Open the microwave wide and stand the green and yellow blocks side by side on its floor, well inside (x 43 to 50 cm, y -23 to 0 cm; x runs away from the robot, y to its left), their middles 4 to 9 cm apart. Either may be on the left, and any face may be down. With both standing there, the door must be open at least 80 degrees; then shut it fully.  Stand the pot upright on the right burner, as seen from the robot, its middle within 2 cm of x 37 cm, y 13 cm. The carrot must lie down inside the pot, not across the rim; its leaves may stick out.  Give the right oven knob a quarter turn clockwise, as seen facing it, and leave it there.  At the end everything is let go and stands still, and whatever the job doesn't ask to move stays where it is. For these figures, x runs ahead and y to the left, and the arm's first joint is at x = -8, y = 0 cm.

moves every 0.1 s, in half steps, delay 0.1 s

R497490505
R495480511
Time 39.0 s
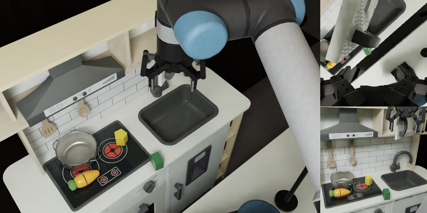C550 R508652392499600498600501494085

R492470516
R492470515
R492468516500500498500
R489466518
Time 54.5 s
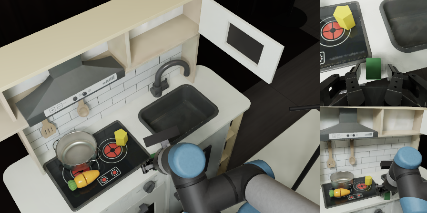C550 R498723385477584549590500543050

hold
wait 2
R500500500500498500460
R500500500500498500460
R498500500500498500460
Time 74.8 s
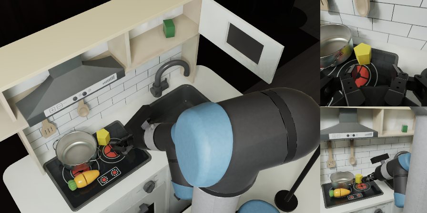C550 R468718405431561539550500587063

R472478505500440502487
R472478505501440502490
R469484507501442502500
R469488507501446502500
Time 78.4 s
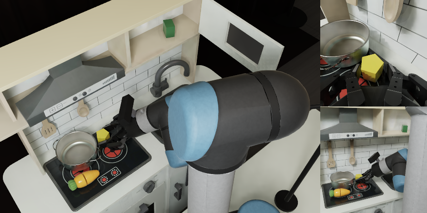C550 R455723407421560507509500600049

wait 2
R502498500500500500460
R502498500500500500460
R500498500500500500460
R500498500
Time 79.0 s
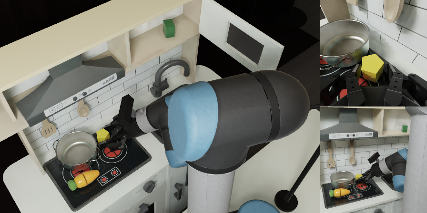C550 R455723407421560507509500600037

R500498500500500500463
R500498500500500500465
R500498500500500500465
R500500500500500500465
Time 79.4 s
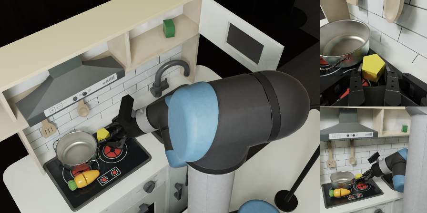C550 R455723407421560507509500600035

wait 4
R506490500
R511478499
R513476499
R517470496
R522468493500502500490
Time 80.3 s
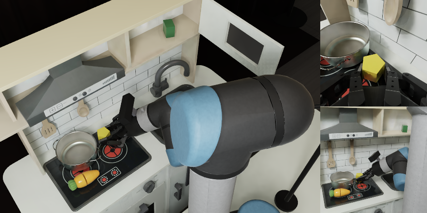C550 R456721407421560507509500600035

R527466492500504500490
R527468490500506500490
R528470486498512500490
R529472483498518500490
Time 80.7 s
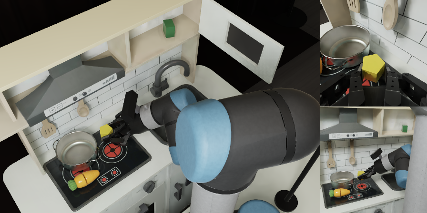C550 R459716406421560509511500599035

R530474479497524497490
R531476477497526497490
R529476474497528497490
R530474472497530497490
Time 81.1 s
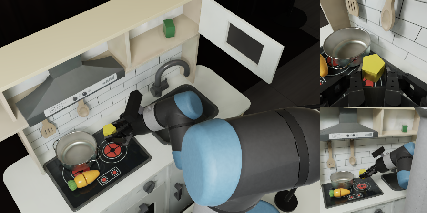C550 R463713404422561515520501598035

R530474472497530497490
R530476472497530497490
R530476472497530497490
R530476470497532497490
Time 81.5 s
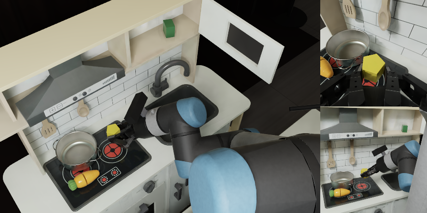C550 R466710401426562524532501595035

R530476470497532497490
R528476470497530497490
R528476470497530497490
R528476470497530497490
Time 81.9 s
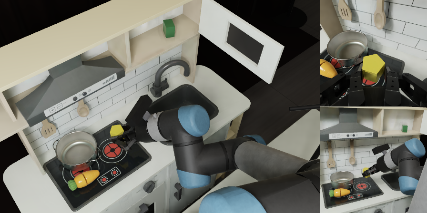C550 R470706398430564533544502590035

R528476470497532497490
R528478470497530497490
R528478470497532497490
R528478470497532497490
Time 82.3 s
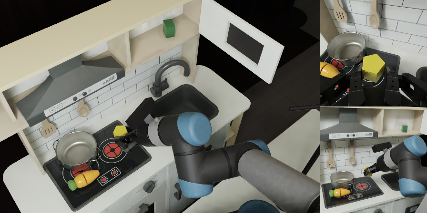C550 R473703395436565541555502583035

R531478469495532497490
R528478470495530497490
R529478468495530497490
R528478470497530497490
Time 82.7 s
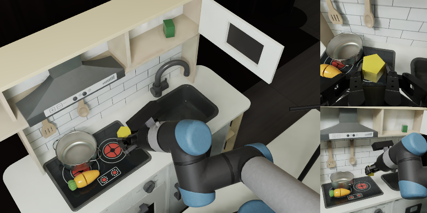C550 R476700391443566548566503575035

R530476470497532497490
R525478475497526497490
R519484482499520498490
R511490488499512498490
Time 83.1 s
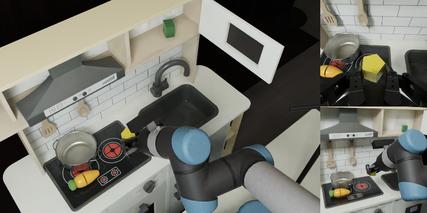C550 R480697388450568554574503567035

R506494493500506500490
R503498497
hold
hold
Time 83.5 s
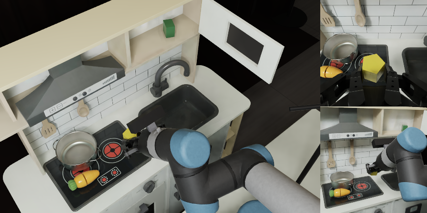C550 R480697388451568555576502565035

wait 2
R503488513500504500490
R511452548500514500490
R527398598502528499490
R548336646506544500490
R572284679508558500490
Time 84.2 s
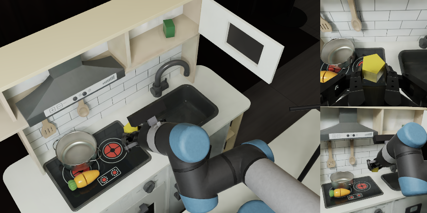C550 R482689394455567559580502559035

R564318648508548500490
R580298648508554500490
R591294637508554502490
R575336604506542501490
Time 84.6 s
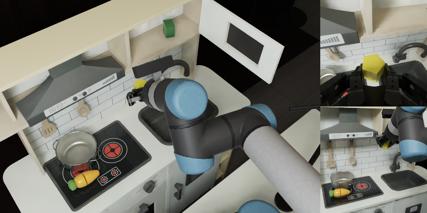C550 R490665413469565570592500540035

R578342592506540501490
R563376568506532501490
R546412547504522501490
R530444530502514500490
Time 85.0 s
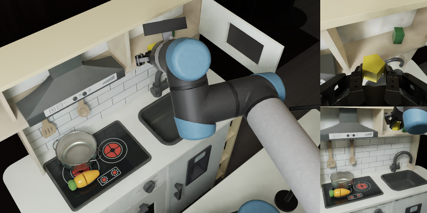C550 R499647423480563575597500525035

R516470518500508500490
R510486511
R504494507
R502496507
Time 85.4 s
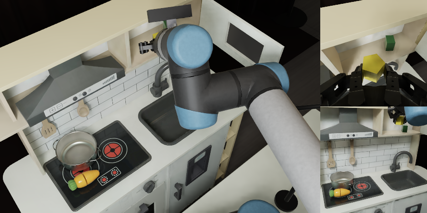C550 R501644425482562576597500522035

R503498505
hold
hold
hold
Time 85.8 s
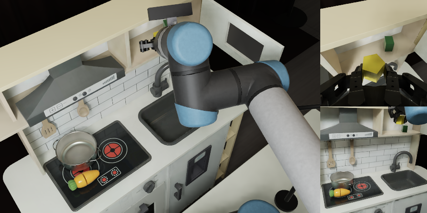C550 R501643426483563576598500522035

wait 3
R494506509502496500490
R489512518504492501490
R487516528506488501490
R487518528506490501490
R486520531506488501490
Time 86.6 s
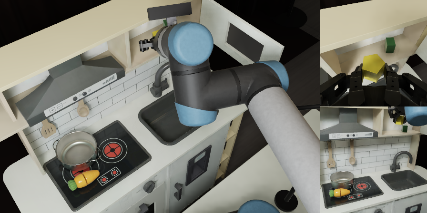C550 R500644428480561576597500525035

R485522533506488501490
R485524535506486501490
R485524535506486501490
R484524537504488501490
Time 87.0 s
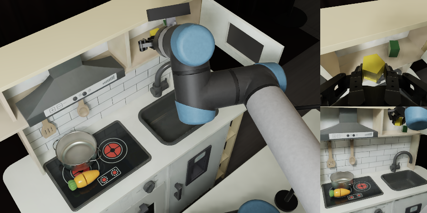C550 R498646432476559577595500530035

R484526537504488501490
R484528539502490500490
R487526536502492500490
R487528536502494500490
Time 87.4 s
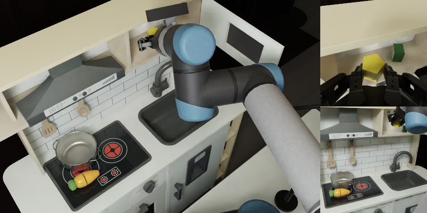C550 R496649437472558577594500534035

R487528536
R486530538
R487530536
R485530535
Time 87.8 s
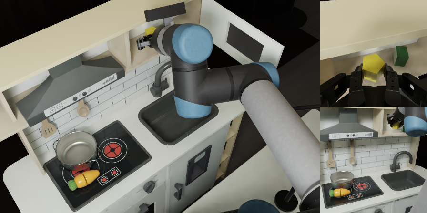C550 R495652441471557576593500536035

R485532533
R484528531
R487526528
R488522524
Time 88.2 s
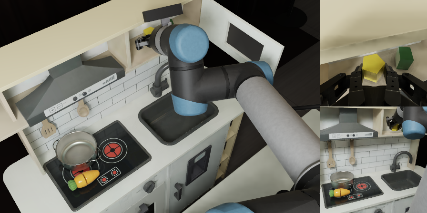C550 R494656445471558576593500536035

R490516516500500500514
R493510511500500500514
R495504505500500500514
R496500501500500500514
